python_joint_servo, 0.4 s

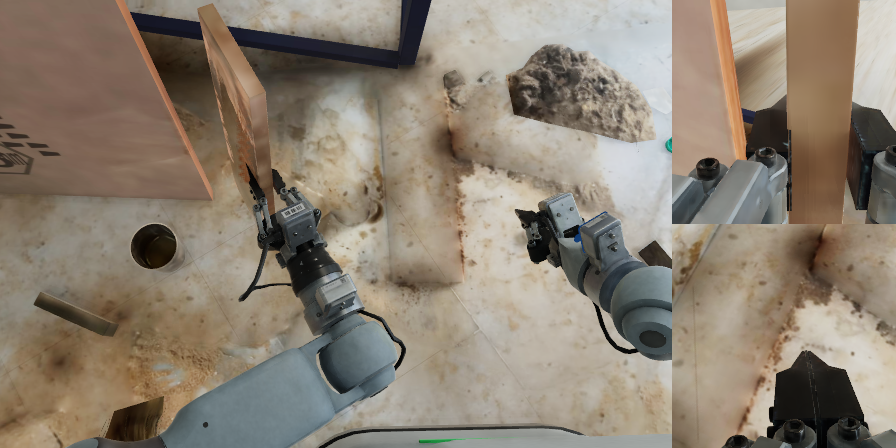R joints -39 36 -45 119 67 -22 45, 379 -101 207, 59 25 -77, 43 -90 4, 0. L joints 61 -42 32 -112 -27 -12 -87, 425 298 343, 89 44 -8, 43 -89 -13, 19. Camera 157 198 1125, 23 -1 -97, -4 -100 0
right.servo_j([-0.689, 0.620, -0.793, 2.079, 1.178, -0.378, 0.782])
right.gripper.move(0.000)
left.servo_j([1.070, -0.736, 0.551, -1.951, -0.469, -0.210, -1.521])
left.gripper.move(0.019)

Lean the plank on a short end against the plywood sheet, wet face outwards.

left.servo_j([1.400, -0.891, 0.091, -1.859, -0.259, -0.010, -1.529])
left.gripper.move(0.007)
